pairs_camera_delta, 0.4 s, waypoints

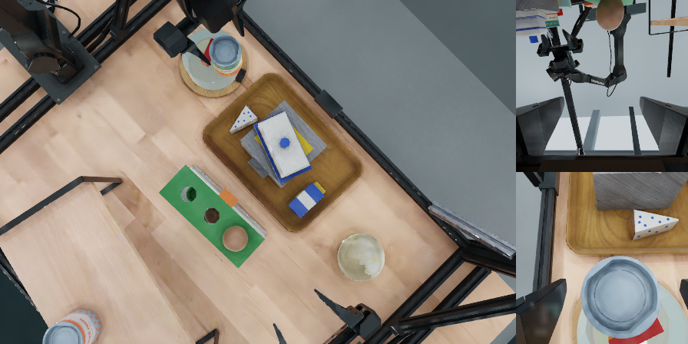R -65 -236 615, 38 48 79, -74 67 -4, 79. L 65 223 524, -61 -79 9, -79 59 -15, 80. Camera 732, 0 -7 -100

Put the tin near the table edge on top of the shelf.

R: position x=+1 y=+3 z=+41 rotation rx=+0.0 ry=+0.0 rz=-0.6 grip=+1 | L: rotation rx=-0.1 ry=+0.1 rz=+0.0
